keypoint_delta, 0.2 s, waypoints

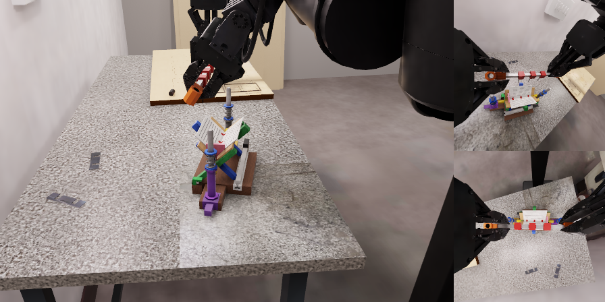R -35 231 869, 1 100 0, -99 1 15, 10. L -56 242 693, -38 72 58, 83 55 -13, 20. Camera 499, 0 48 88, 100 0 0

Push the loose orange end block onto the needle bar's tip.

R500500500489500502509500499 L482487502512501500542528494
